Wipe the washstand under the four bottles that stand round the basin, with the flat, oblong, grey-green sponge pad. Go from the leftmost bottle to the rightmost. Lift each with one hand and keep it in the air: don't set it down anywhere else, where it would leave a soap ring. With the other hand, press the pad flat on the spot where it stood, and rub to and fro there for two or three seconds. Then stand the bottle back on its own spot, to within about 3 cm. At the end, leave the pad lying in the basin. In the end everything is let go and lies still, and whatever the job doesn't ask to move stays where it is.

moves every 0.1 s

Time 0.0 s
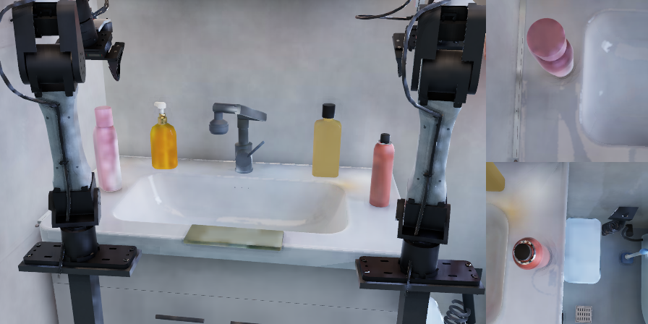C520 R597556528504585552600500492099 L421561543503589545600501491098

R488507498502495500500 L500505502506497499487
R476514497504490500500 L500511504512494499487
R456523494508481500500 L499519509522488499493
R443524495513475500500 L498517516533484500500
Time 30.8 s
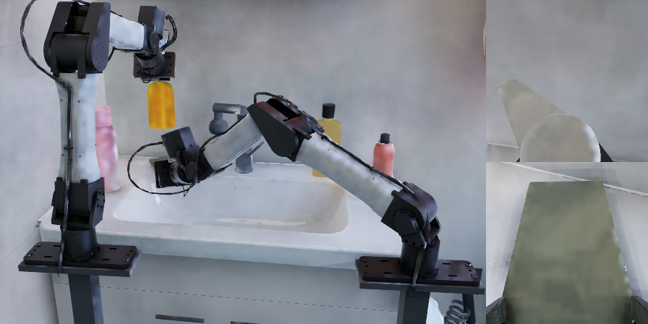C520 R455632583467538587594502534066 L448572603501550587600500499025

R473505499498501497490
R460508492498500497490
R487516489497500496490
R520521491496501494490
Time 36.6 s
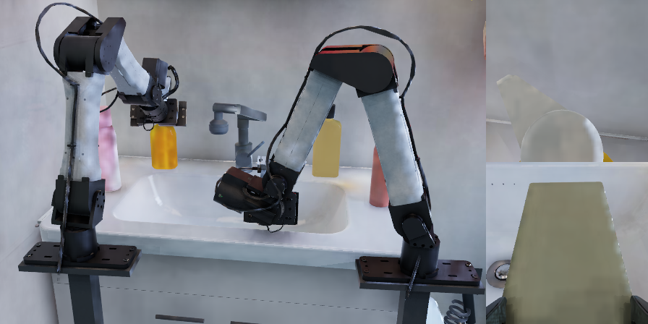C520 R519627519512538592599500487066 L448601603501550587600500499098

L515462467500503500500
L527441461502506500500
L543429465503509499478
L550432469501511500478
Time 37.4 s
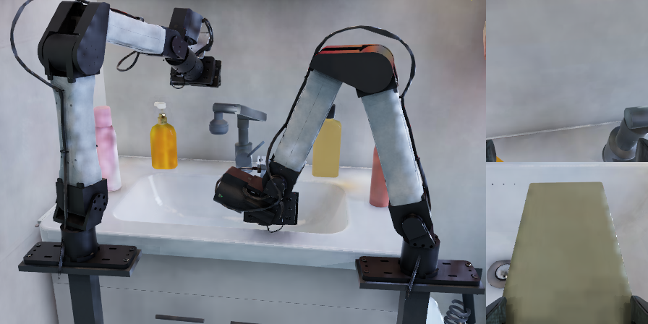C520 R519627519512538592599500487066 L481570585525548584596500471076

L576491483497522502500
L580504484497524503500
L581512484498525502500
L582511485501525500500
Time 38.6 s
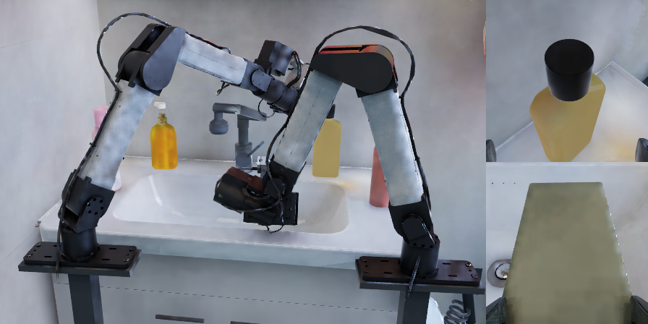C520 R519627519512538592599500487066 L547588576567547557565500424076

L509480503506502494500
L507482503505502495500
L506484502504502496500
L505485502504502497500
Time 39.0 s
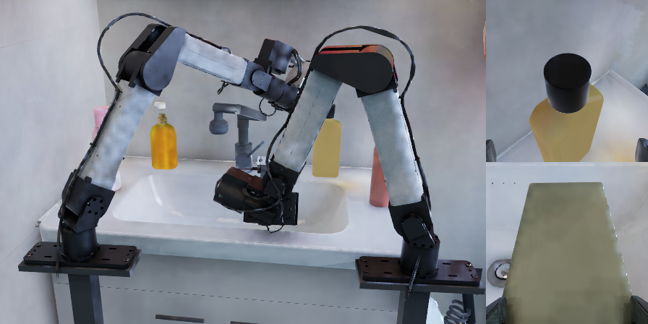C520 R519627519512538592599500487066 L548586576568544558565500424076

L505487501503502497500
L504491501502501498500
L502496500
hold
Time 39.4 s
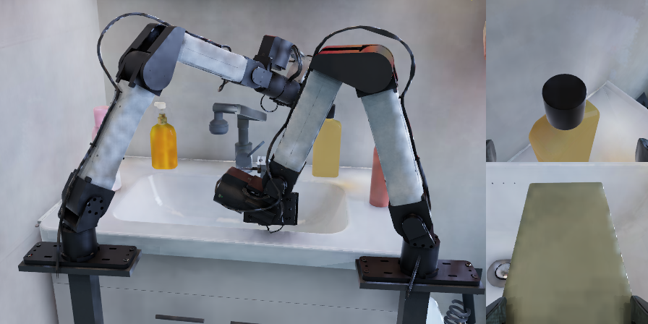C520 R519627519512538592599500487066 L549583577570541558564500423076

hold
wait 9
L507507507
L514512513
L524520521
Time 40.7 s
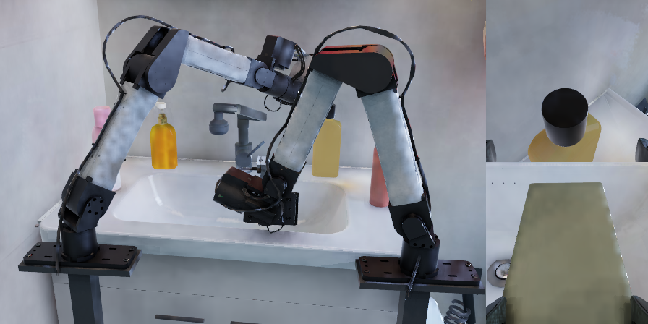C520 R519627519512538592599500487066 L552583580571539559564500423076

L527528523
L523526519
L516522513499500502500
L507512506
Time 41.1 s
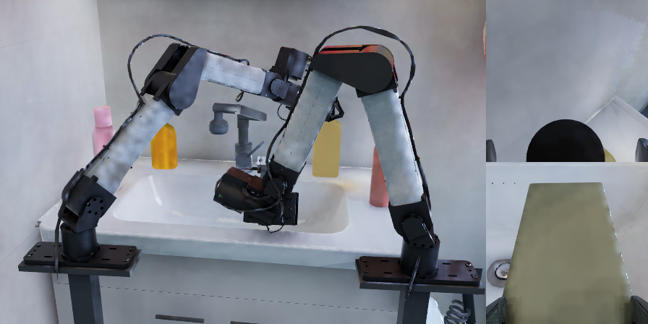C520 R519627519512538592599500487066 L560591586570540558564500423076

L502504502
hold
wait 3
L499502501
hold
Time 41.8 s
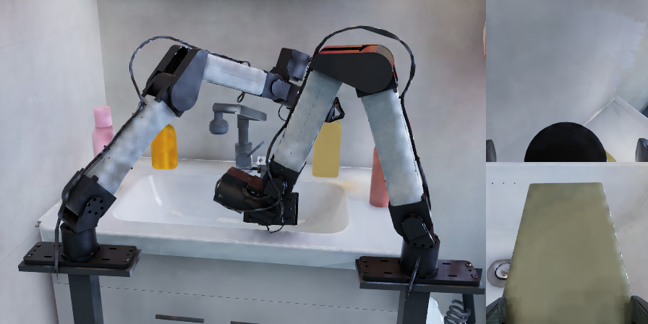C520 R519627519512538592599500487066 L560591586570540558564501423076

hold
hold
L500501500499500500460
L500501500499500500460
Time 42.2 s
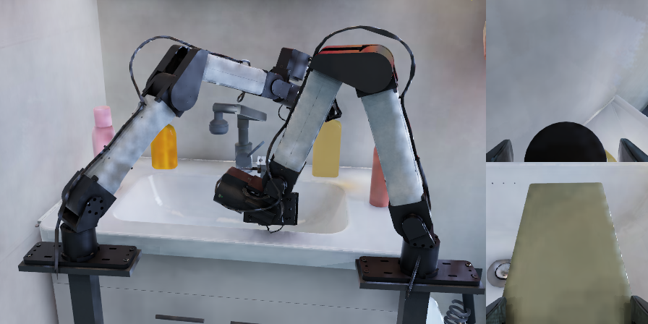C520 R519627519512538592599500487066 L560591586570541558564501423058

L500501500500500500460
L500502500500500500463
L500502500499500500469
L500502500499499500469
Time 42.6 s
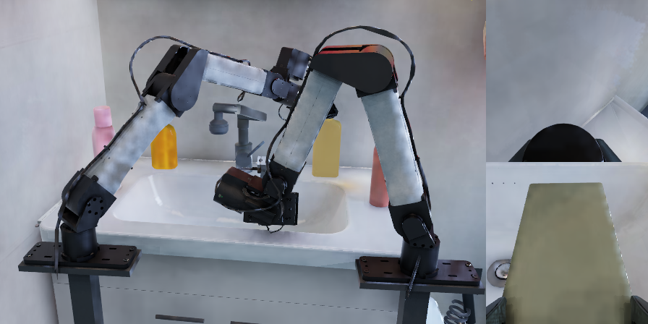C520 R519627519512538592599500487066 L560591586570541558563501423031

L500502500500500500469
L500488500
L499474500
L493447499
L487421498
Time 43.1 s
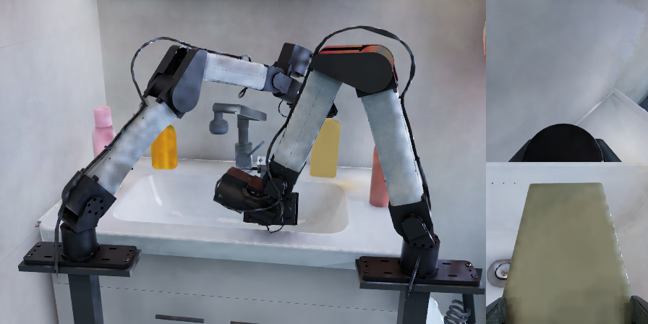C520 R519627519512538592599500487066 L559590585568547556563501423031

L478415498503500496490
L472416499506500493490
L474435500506500493490
L480440500507500493490
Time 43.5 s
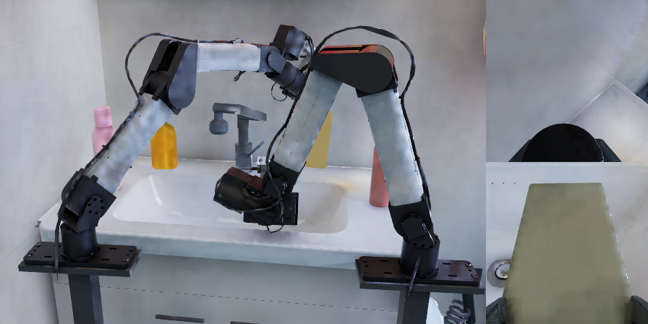C520 R519627519512538592599500487066 L554584585565552554564500423031

L490437500509500491490
L496434497510501489490
L498432497511501488490
L499430498511501487490
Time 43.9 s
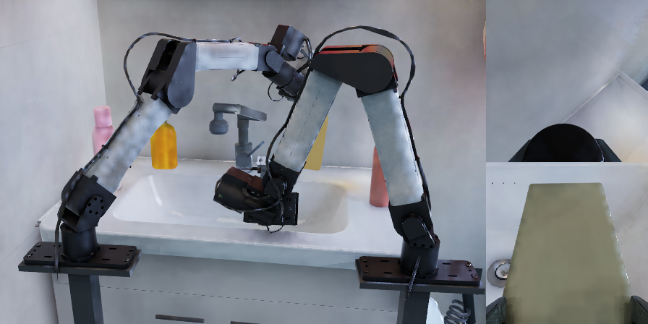C520 R519627519512538592599500487066 L552585585564555554564500423031

L499432498511501487490
L499439499510501488490
L500452500509501491490
L501472502506500494490
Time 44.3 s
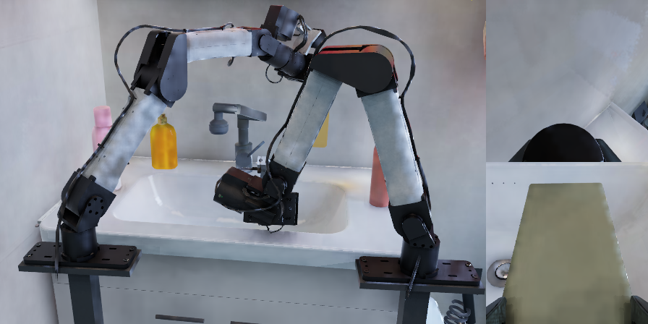C520 R519627519512538592599500487066 L552567584570543557563500423031

L501493503502500498490
L501507503
L500510503
L500510503
L500510503
L500510502
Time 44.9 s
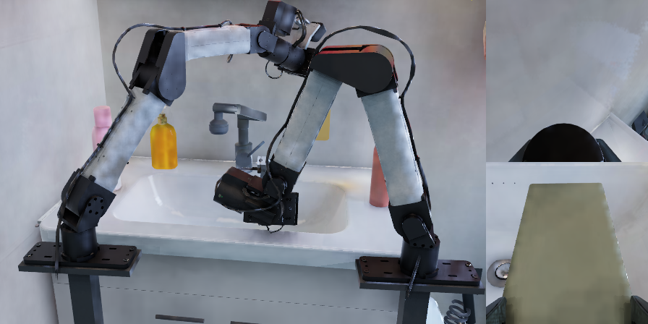C520 R519627519512538592599500487066 L552565585571540558563500423031

L501510502
L501509502
L501509501
L501509501
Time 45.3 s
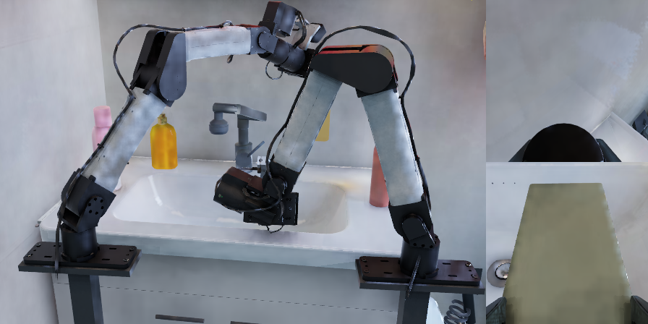C520 R519627519512538592599500487066 L552565585571540558563500423031

L500507500
L500504500
hold
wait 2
R507497510
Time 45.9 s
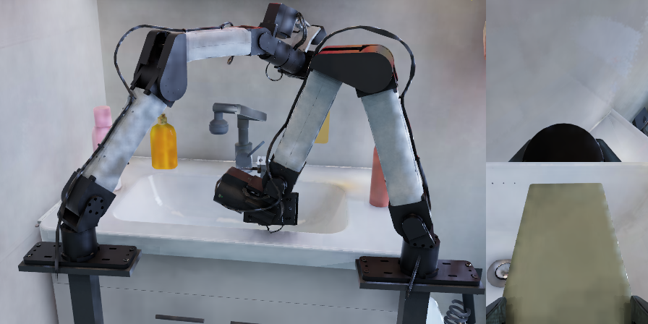C520 R519627519512538592599500487066 L552567585570541558563500423031

R514494520500501500490
R526489537499502500490
R533482550
R532478558
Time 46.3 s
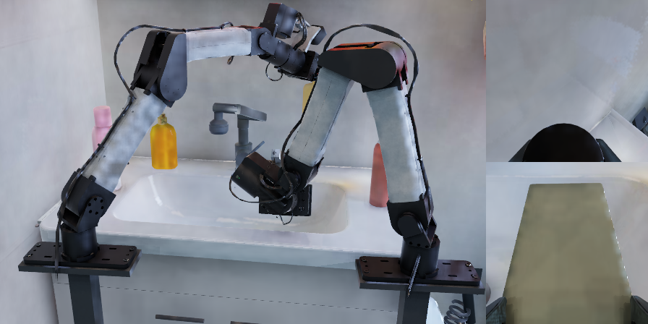C520 R531626530519540590598497480066 L552567585570541558563500423031

R528479560502495503490
R525485560503492502490
R525489561504490502490
R526497561505490501490
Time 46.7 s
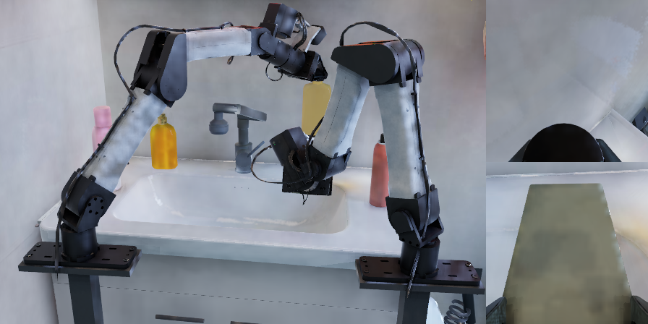C520 R545624550521540589597499477066 L552567585570541558563500423031

R527506560505489500490
R519512553505489501490
R511511550506489503490
R499508536506489504490
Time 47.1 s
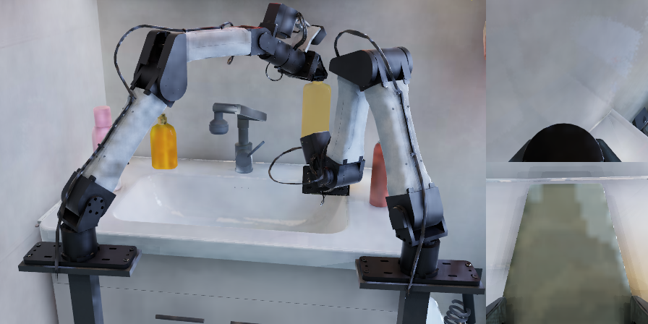C520 R557632565520540589598498479066 L552567585570541558563500423031

R494513521502490503490
R475510510499492502490
R458507507497493501490
R480507503496494501490
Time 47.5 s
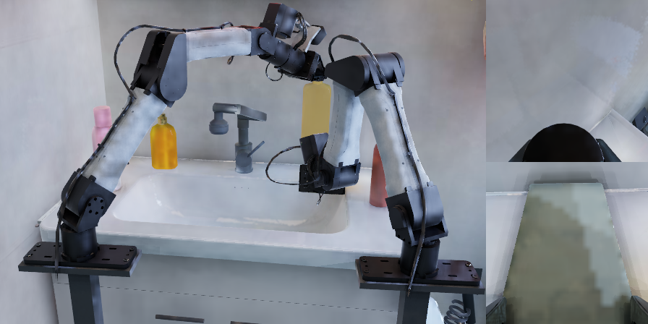C520 R553632570518538591598499481066 L552567585570541558563500423031

R506508498496494501490
R532508495496495501490
R545507493497496500490
R522507493496498499490
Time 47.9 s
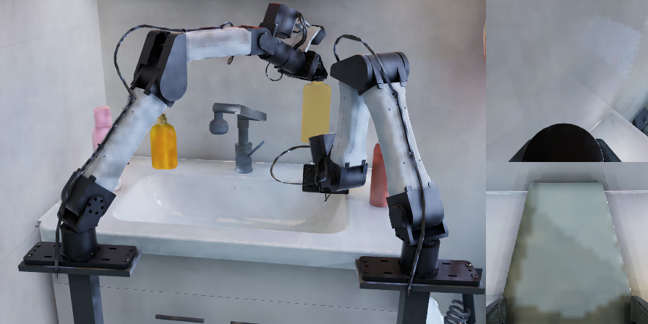C520 R556633570509538592599502490066 L552567585570541558563500423031

R496508495496501498490
R474508498496504498490
R462507499496504498490
R484507497496502500490
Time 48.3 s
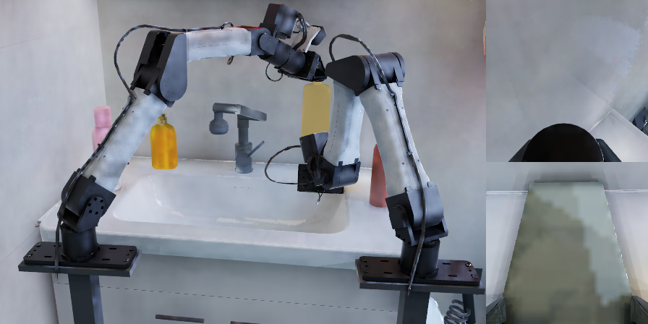C520 R552632571515539591599499484066 L552567585570542558563500423031

R511508495496498501490
R537508493497497501490
R551508491497498500490
R526508493496500499490
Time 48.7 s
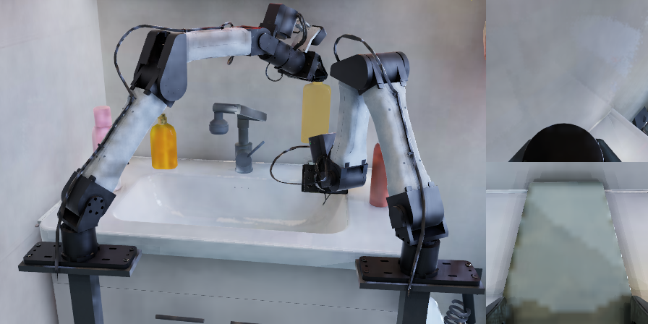C520 R555633570507539592600503491066 L552567585570542558563500423031

R499507496496503498490
R476507498495505497490
R463507499496505498490
R486507497496502500490
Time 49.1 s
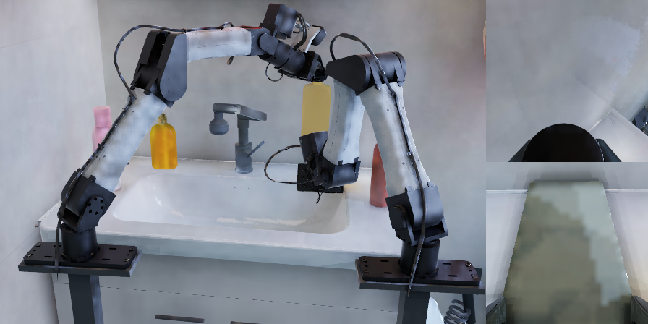C520 R551632571514540591599499485066 L552567585570542558563500423031

R513508495497499501490
R538508493497498501490
R552508491497499500490
R527507493496501499490
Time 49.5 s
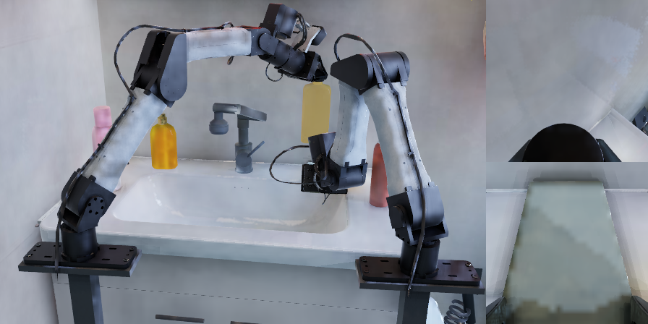C520 R555633570507539592600503491066 L552567585570542558563500423031

R500507496496503498490
R478508498496505497490
R464507499496505498490
R486507497496502499490
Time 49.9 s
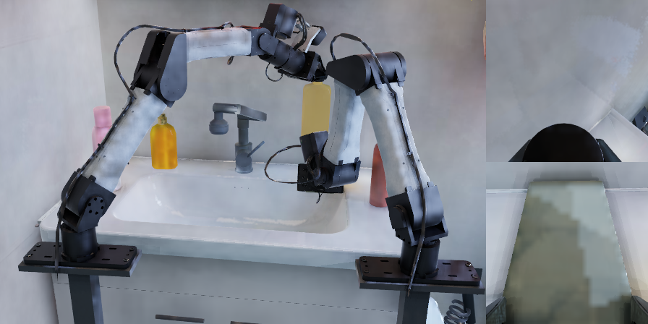C520 R551632571514540591599500485066 L552567585570542558563500423031

R513508495496499500490
R531508493497498501490
R537507492497498500490
R518489485501502498490
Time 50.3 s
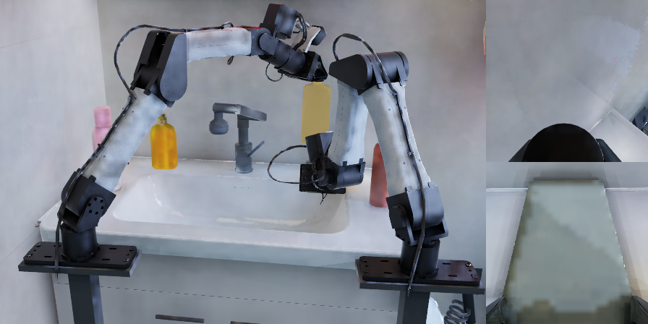C520 R554633570509540591599502489066 L552567585570542558563500423031

R498471480505506497490
R481467459504512497490
R467463445503515500490
R467477434501517502490
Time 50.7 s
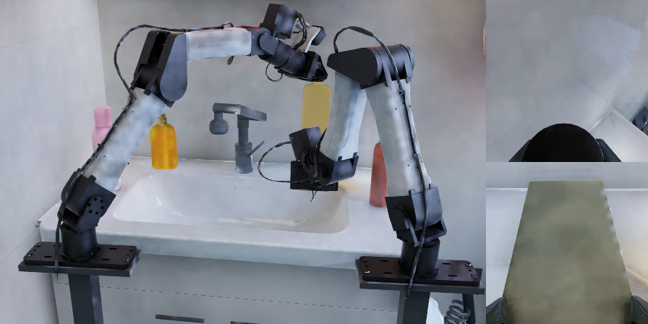C520 R547626561514539591599499485065 L552567585570542558563500423031

R479495430499521502490
R494511439498520500490 L511507501
R502514450498517499490 L521515501
R509504472502514500490 L527536502
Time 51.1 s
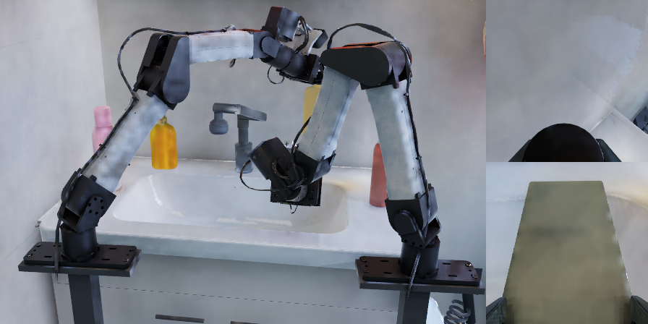C520 R537627540524543587597499474066 L554571586570542557563500423031

R511499487503511500490 L527552502
R511496495503508500490 L521552498
R506496498503505500490 L515545498502500497490
R503496499503503500490 L509527501503499496490
